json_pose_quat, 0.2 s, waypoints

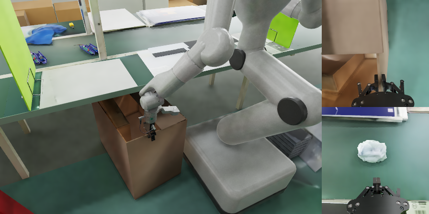R 520 -304 103, 74 2 -68, 2 -100 -1, 0. L 7 532 -231, 22 -1 -97, -97 -8 -22, 8. Camera -718 807 553, 71 -33 -62, -42 -91 0
{"right": {"position": [0.520, -0.304, 0.103], "rotation": [0.008, -0.916, -0.009, -0.402], "gripper": 0.000}, "left": {"position": [0.007, 0.532, -0.231], "rotation": [0.073, -0.730, 0.674, -0.085], "gripper": 0.008}}

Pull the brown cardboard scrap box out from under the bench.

{"right": {"position": [0.530, -0.318, 0.091], "rotation": [0.002, -0.919, -0.003, -0.394]}, "left": {"position": [-0.020, 0.533, -0.228], "rotation": [0.068, -0.728, 0.678, -0.079], "gripper": 0.000}}
